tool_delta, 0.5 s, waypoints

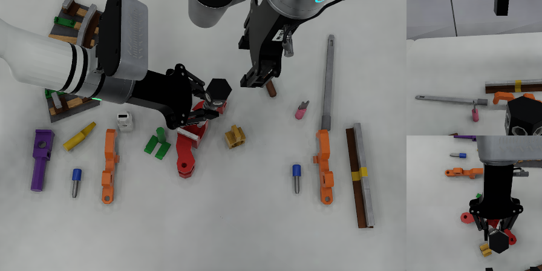R 54 471 272, -18 98 7, -2 -8 100, 42. L 7 614 281, 77 63 7, 3 8 -100, 21. Camera 790, 0 93 35, 100 0 0

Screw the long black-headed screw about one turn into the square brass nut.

R517499580500500500501 L500500500500500500479
